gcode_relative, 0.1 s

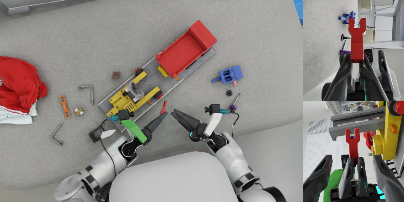R 234 -84 84, 75 66 0, -11 12 -99, 40. L 239 -38 89, 50 -84 -21, 0 -24 97, 9. Camera 204 9 1023, 9 -3 -100, -22 -97 1

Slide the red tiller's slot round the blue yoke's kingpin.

T1 G91 G1 X0.0 Y0.0 Z0.0 A0.0 B0.0 C0.0 S41.2
T2 G91 G1 X-2.2 Y16.8 Z2.2 A3.7 B-4.1 C-1.9 S0.0
